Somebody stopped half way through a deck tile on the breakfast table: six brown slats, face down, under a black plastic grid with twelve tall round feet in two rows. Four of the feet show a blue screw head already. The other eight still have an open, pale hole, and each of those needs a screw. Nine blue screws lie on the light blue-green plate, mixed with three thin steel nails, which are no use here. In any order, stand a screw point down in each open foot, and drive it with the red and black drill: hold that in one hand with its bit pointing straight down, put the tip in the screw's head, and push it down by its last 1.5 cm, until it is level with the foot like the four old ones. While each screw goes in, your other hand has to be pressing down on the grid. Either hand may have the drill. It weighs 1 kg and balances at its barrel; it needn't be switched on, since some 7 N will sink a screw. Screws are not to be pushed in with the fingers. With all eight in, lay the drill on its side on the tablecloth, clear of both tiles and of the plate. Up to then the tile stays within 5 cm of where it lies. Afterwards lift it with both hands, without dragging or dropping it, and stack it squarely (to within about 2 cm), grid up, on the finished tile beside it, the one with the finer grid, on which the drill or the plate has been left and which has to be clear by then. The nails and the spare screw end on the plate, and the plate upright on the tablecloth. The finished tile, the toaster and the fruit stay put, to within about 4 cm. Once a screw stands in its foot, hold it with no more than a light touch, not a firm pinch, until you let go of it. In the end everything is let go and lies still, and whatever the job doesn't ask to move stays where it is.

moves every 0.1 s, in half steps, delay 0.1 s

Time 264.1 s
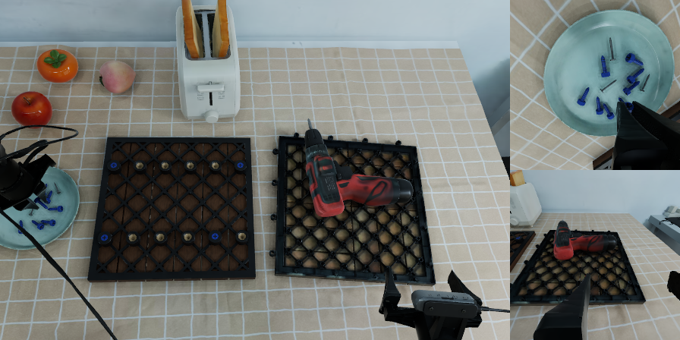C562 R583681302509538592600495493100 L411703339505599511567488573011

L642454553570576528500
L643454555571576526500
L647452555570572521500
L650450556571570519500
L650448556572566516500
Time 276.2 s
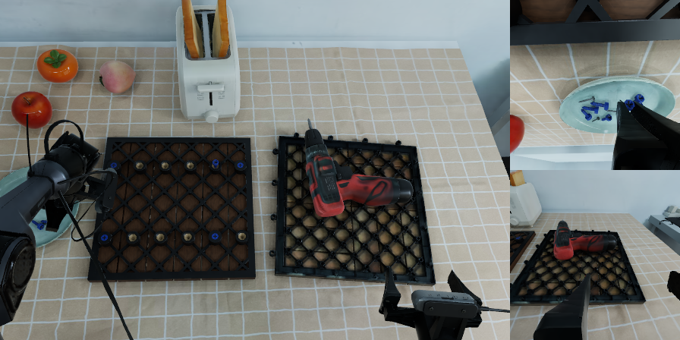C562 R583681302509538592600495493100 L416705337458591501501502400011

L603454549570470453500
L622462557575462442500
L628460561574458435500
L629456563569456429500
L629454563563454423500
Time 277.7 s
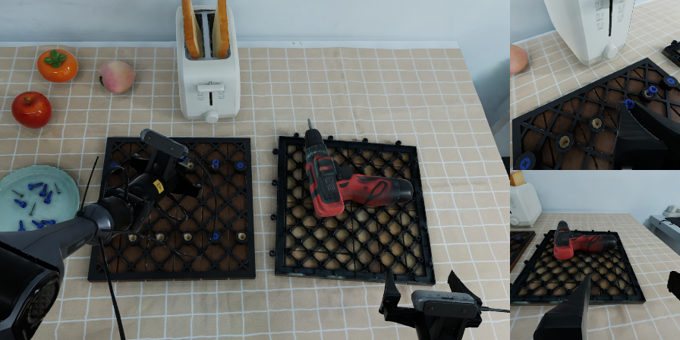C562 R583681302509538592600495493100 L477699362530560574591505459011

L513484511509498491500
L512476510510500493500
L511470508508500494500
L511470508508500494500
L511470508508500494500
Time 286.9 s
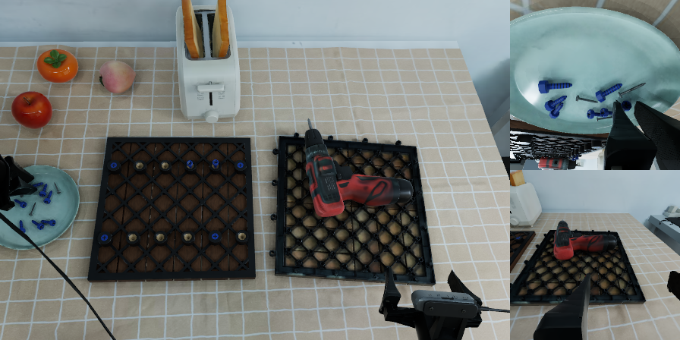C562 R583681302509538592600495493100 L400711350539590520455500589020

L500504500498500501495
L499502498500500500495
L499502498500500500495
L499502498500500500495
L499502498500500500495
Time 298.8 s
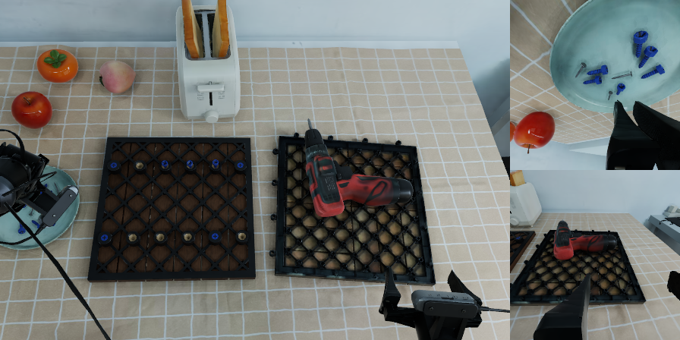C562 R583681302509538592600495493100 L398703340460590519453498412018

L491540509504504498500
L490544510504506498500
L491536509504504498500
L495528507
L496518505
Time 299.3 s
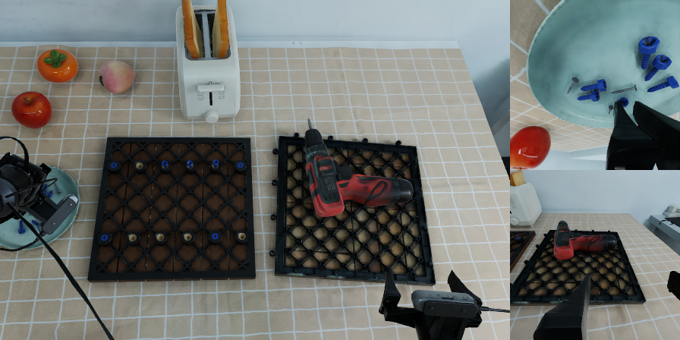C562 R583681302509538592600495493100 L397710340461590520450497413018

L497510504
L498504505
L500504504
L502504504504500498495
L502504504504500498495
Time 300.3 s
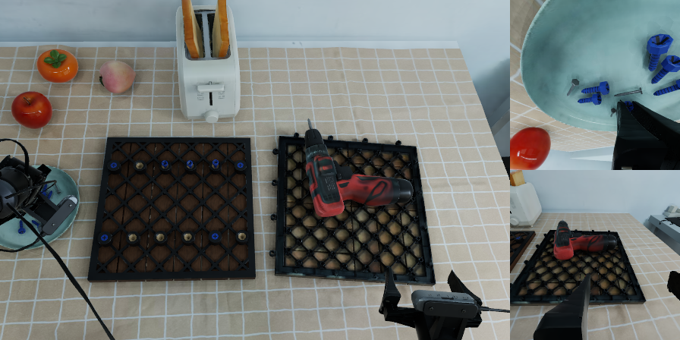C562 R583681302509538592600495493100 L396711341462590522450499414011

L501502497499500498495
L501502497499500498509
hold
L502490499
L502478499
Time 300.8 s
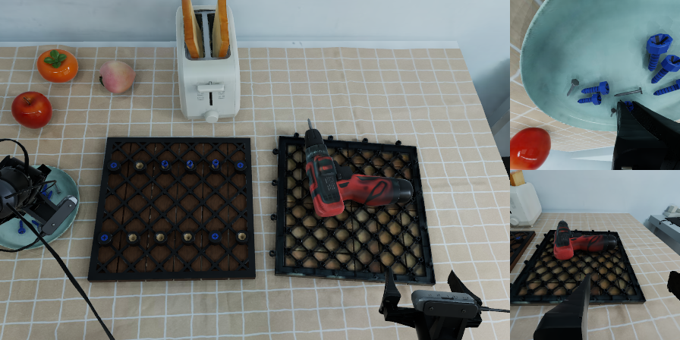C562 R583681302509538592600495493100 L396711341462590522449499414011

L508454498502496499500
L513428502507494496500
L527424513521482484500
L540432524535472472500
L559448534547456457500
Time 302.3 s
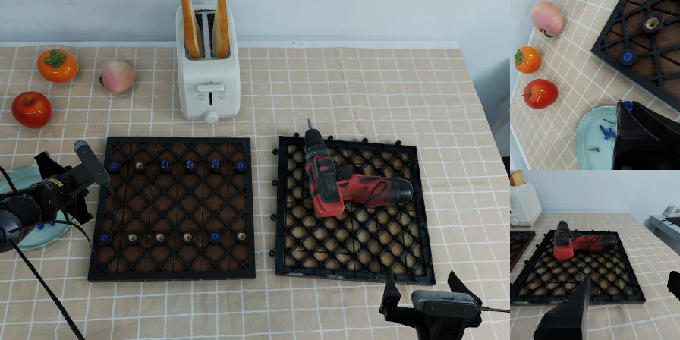C562 R583681302509538592600495493100 L428699350499579562560550438011

L581456545538438435500
L580460543534440436500
L579464542532442437500
L573468538530444441500
L568466538529448444500
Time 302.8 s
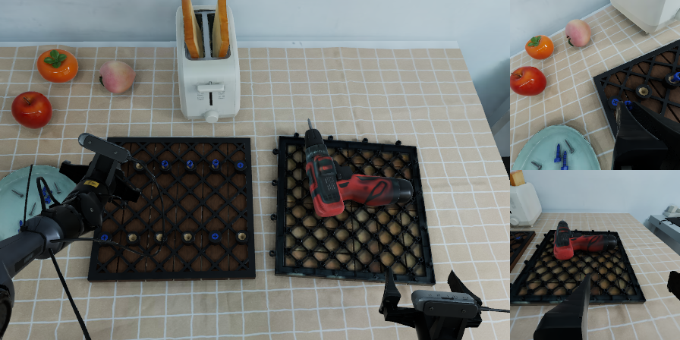C562 R583681302509538592600495493100 L445696357499564577596522483011

L556476536526460455500
L542486532522470465500
L528496526516482480500
L519498522514492488500
L515488519512498493500
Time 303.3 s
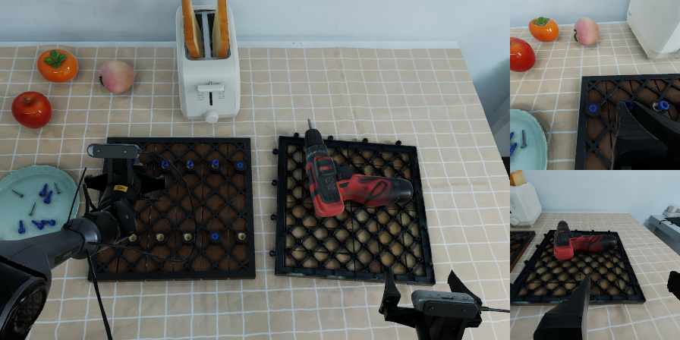C562 R583681302509538592600495493100 L451699359494558581600504505011

L514478518511500494500
L515474515510502497500
L514474513508502498500
L514474513508502498500
L514474513508502498500
L512476514508502498500
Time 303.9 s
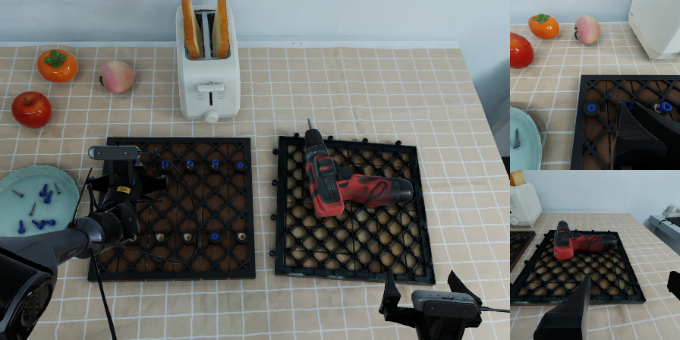C562 R583681302509538592600495493100 L452700360494557582600502506011

L507480510506500499500
L504484507
L502490504
L499494503
hold
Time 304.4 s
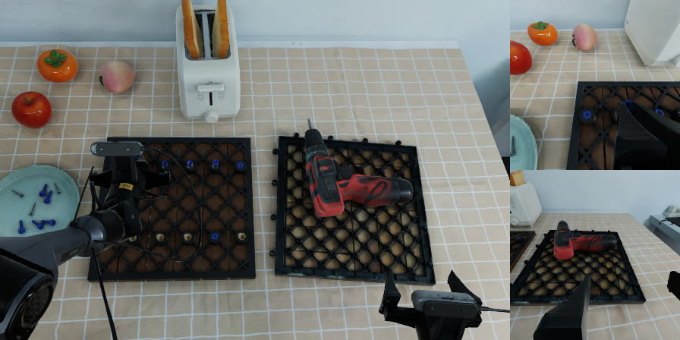C562 R583681302509538592600495493100 L453698362495555583600501505011

hold
hold
L499504498
L499508498
L499516498
L500524496
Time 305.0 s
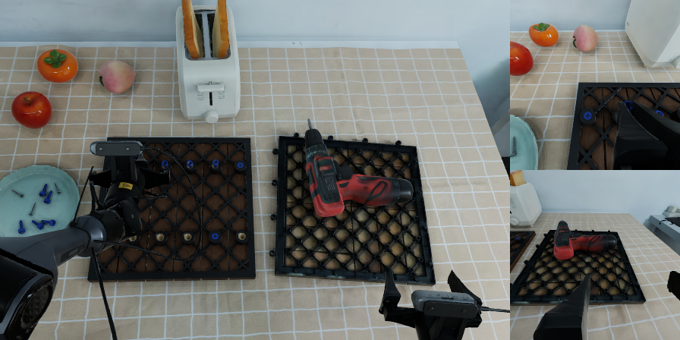C562 R583681302509538592600495493100 L453697362494554584600501506011

L500532496
L502540495
L501542493
L500540491
L500534491
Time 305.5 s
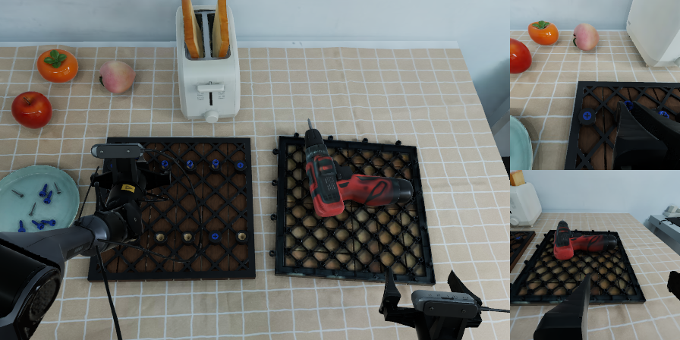C562 R583681302509538592600495493100 L453700363494553584600501507011

L500528491
L500524491
L500522491
L500520491496502502514
L500520491
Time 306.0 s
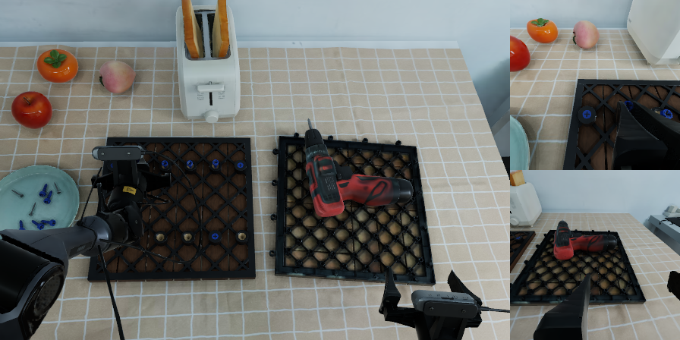C562 R583681302509538592600495493100 L453701363494553585600501507014

L500520491496502500496
L501518493496502500495
L502512495
L501506497
hold
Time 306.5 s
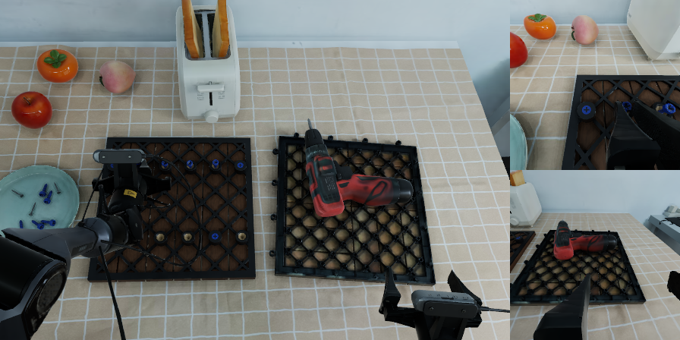C562 R583681302509538592600495493100 L453704362495554584600501506018

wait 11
L499490498
L500480496
L497458490497502504500
L492436486498504505500
L484444479493514513500
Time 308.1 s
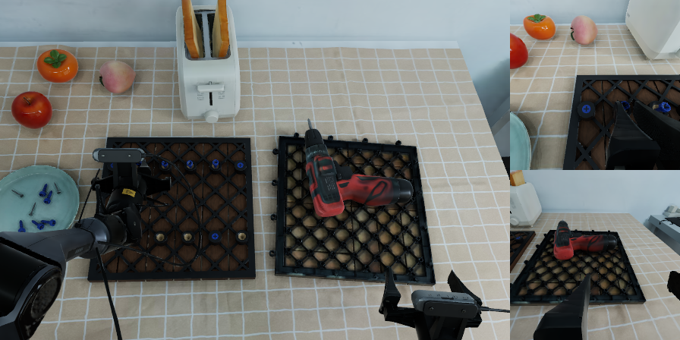C562 R583681302509538592600495493100 L453699360496556583600502504018

L472462474487522518500
L460486467480534527500
L452496465476542536500
L450500461474550541500
L449500459474554545500
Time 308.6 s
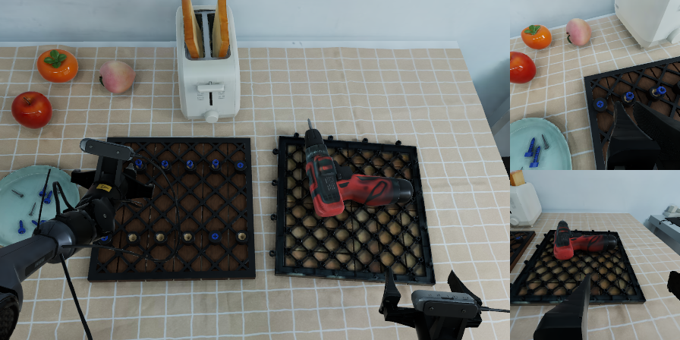C562 R583681302509538592600495493100 L447696355502565576597516484018

L449500459473554546500
L446502459474554548500
L445498461473556551500
L445494466473558551500
L444492467469560553500
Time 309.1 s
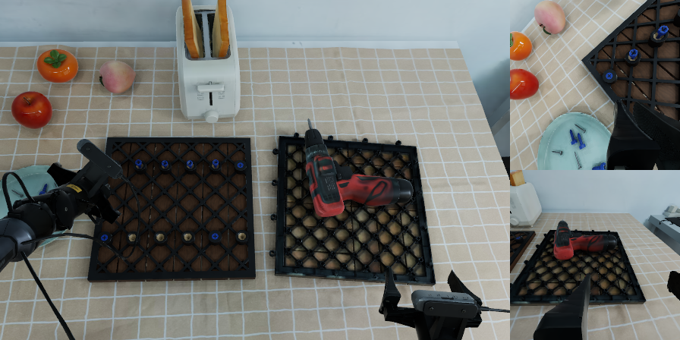C562 R583681302509538592600495493100 L437698346505581558575535444018

L443492465468560554500
L442492463464560556500
L439494462460560557500
L436496462456562558500
L435500460452562558500
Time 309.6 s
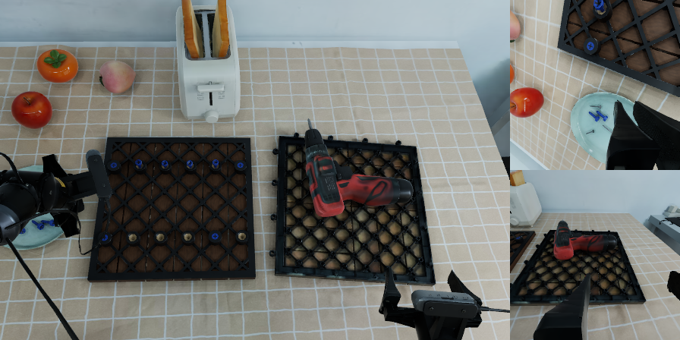C562 R583681302509538592600495493100 L426697338493593536529536411018

L441502461449558557500
L443502462448554555500
L458508473457542543500
L468512479465532532500
L480518488479518520500
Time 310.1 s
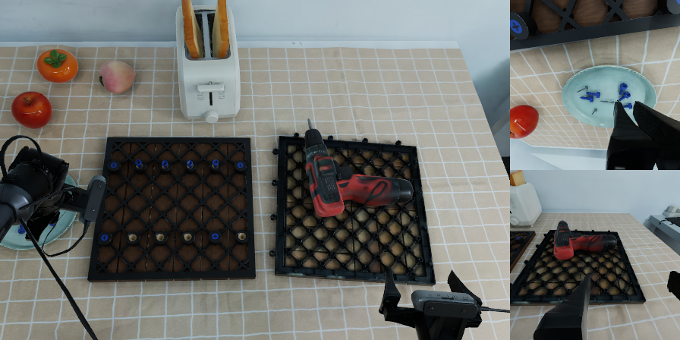C562 R583681302509538592600495493100 L415699331467594511484505401018

L491520496490510510500
L496512502496504505500
L500508500
L500504500
hold
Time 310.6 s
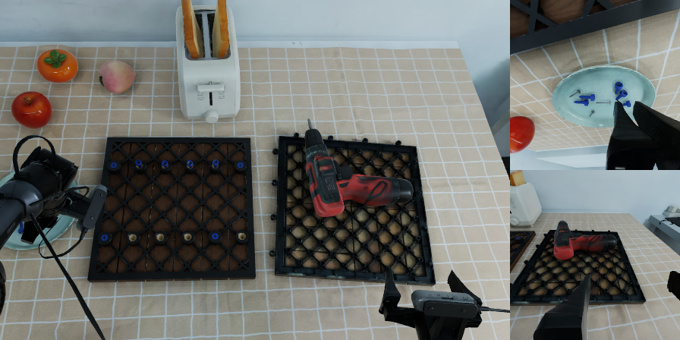C562 R583681302509538592600495493100 L413701330463593507480500402018

hold
L501508502500502500505
L502512504500502500505
L500524504
L499532503
L496542502
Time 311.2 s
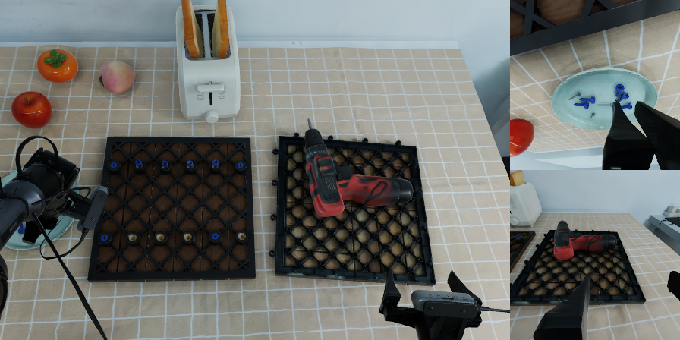C562 R583681302509538592600495493100 L413703331463593507479499402022

L496546502
L496540500
L496532500
L496520500
L496510500
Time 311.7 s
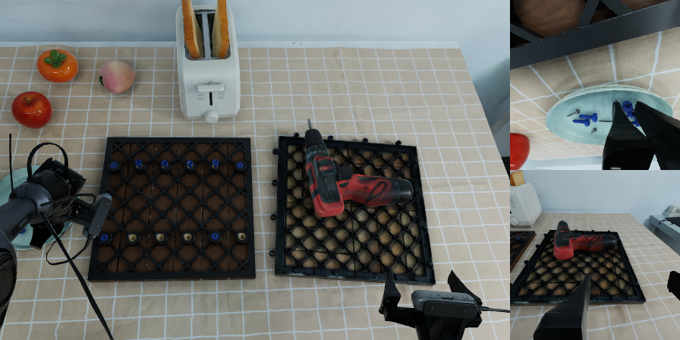C562 R583681302509538592600495493100 L413711331463593508478500402022

L497506499
L498506496
L498506496497498499495
L497504495497498499495
L497504495497498499495
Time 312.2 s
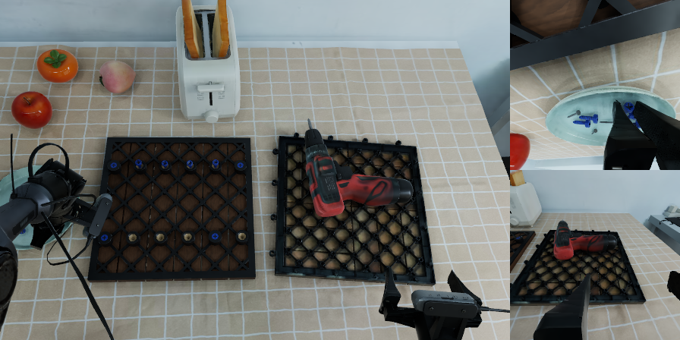C562 R583681302509538592600495493100 L413711331463593508478500402020

L498504496499500498495
L498504496499500498495
L498504496500498500495
L500504496498498501495
L500504496498500501495
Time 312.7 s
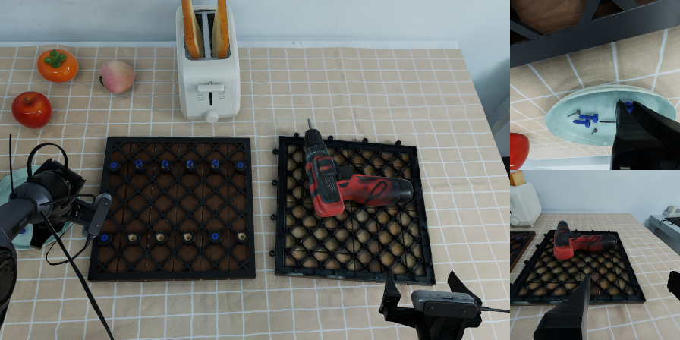C562 R583681302509538592600495493100 L413711331463593509479501402012

L501504497498500501495
L501504497500500500495
L501504497500500500495
L501504497499500498509
L500502496
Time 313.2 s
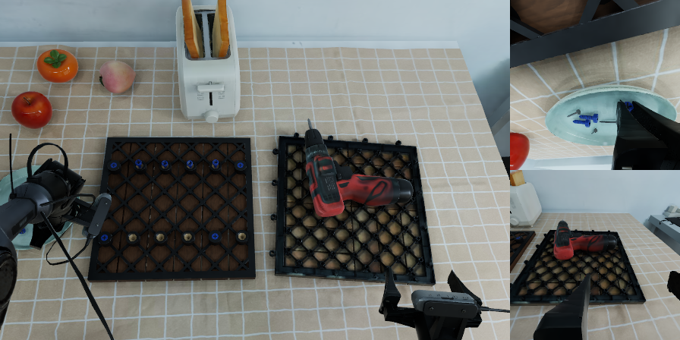C562 R583681302509538592600495493100 L413711332463593509479501402011

L500502496
L500502496
L500490496
L500478496
L507454496502500499500
L516428496506500499500
L548422501526498493500
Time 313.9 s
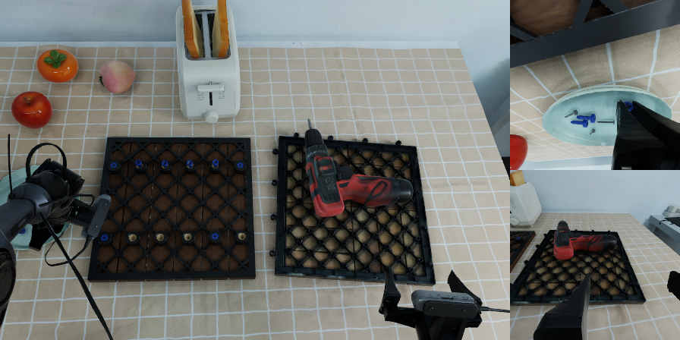C562 R583681302509538592600495493100 L413710330464593507479499402011

L578428506543500486500
L622444507561498470500
L651452515573496454500
L668454517573492438500
L675450517568490427500
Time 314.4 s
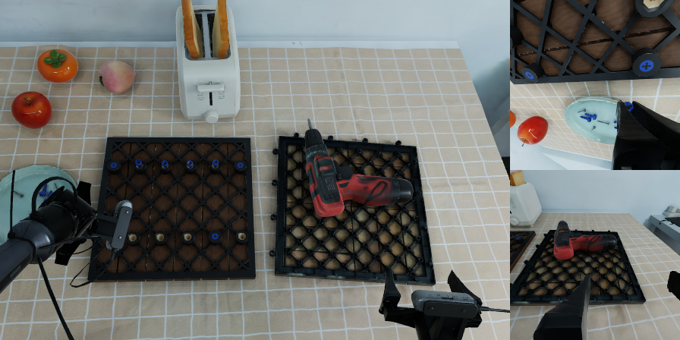C562 R583681302509538592600495493100 L432703326478592531484528405011

L679448516555488416500
L681446512544488408500
L682444509529490401500
L684442508518490397500
L684442506501492395500
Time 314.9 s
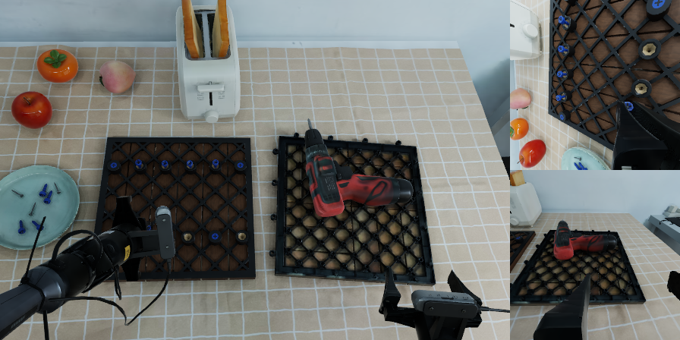C562 R583681302509538592600495493100 L465700326522580556518553417011

L684446501485492392500
L677448496475498398500
L670444500471500404500
L636454504477502424500
L605470505482504441500
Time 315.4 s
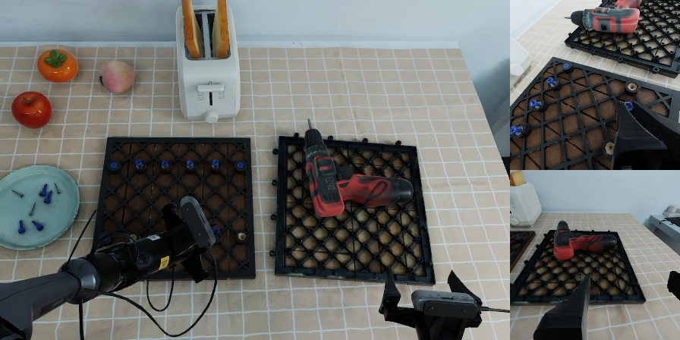C562 R583681302509538592600495493100 L497698324564560548549516414011

L566482508495504464500
L540484515502502478500
L527476517507500487500
L521466518510500490500
L520464516511502492500
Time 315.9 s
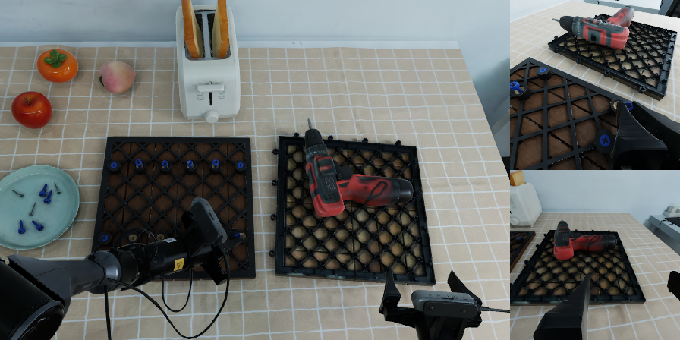C562 R583681302509538592600495493100 L505701322573553542550499414011

L520464516511502492500
L518464517511502492500
L518464517510502493500
L517466516509500491500
L513470511507500492500
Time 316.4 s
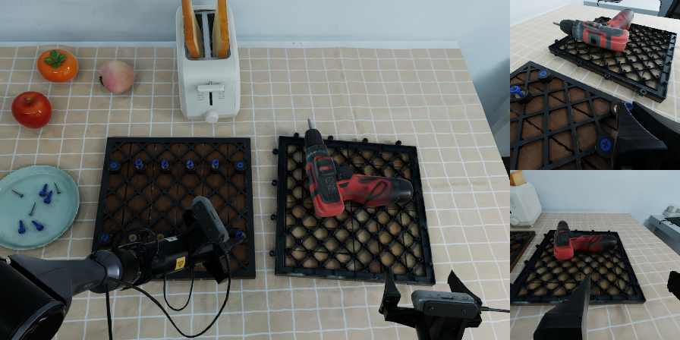C562 R583681302509538592600495493100 L507700324574551543550500413011

L505484502
L502492499
L499496498
hold
hold
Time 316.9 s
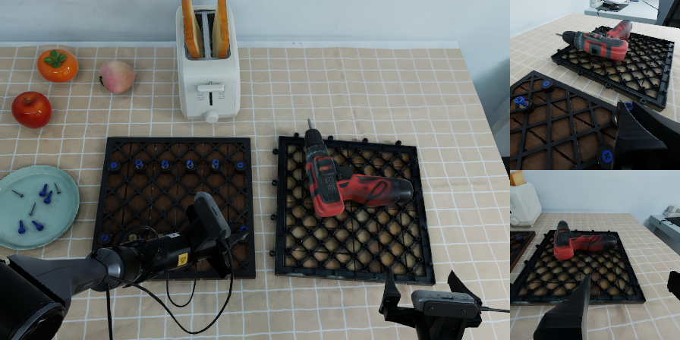C562 R583681302509538592600495493100 L508697325576548544550500413011

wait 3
L497506499
L496510500
L496518500
L492526502
L491534500
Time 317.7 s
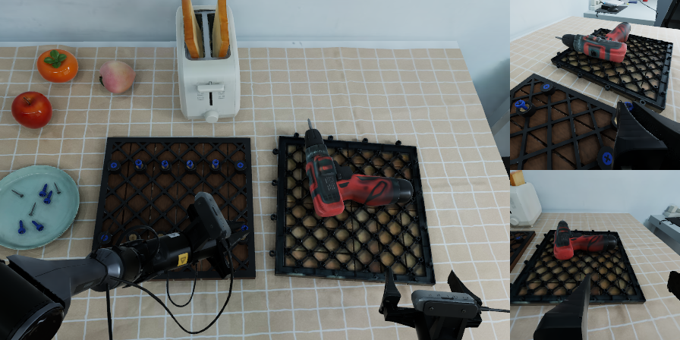C562 R583681302509538592600495493100 L508696325577547544549502413011

L493538499
L494536501
L494534501
L493528499
L493524499
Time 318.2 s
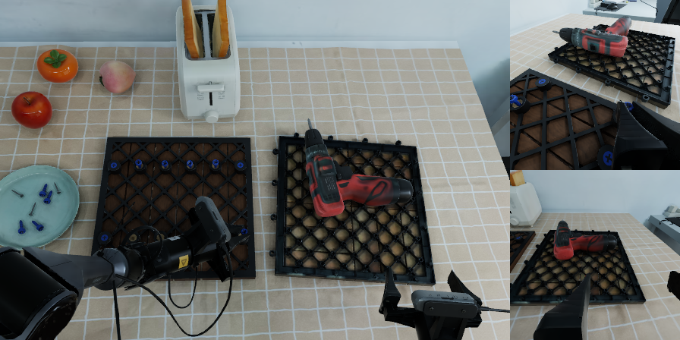C562 R583681302509538592600495493100 L508701325577547544549502413011

L493520499
L493516499
L493514499496498502514
L493514499
L494512501496498502496
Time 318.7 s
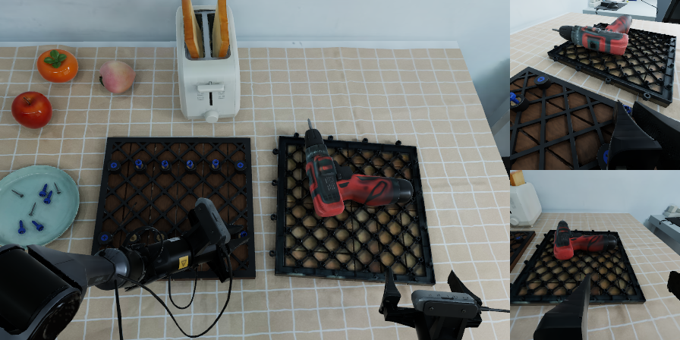C562 R583681302509538592600495493100 L508702325577547544549501413020

L496510500498498501495
L497504499
hold
hold
hold
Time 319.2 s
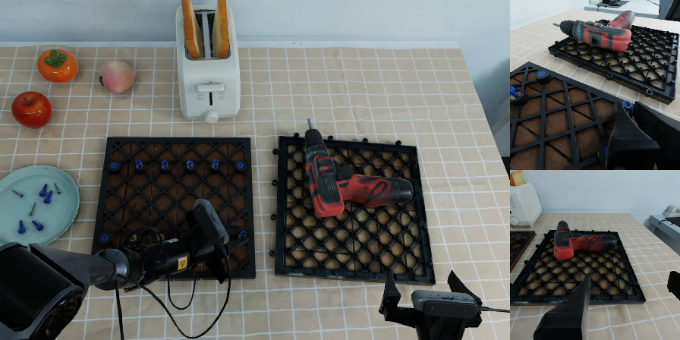C562 R583681302509538592600495493100 L507704325576548544550501413018

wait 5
L500490500
L497480499
L485460497498498501500
L473444492497496504500
L443456492496486509500
L420474491493478513500
L385496493491464516500
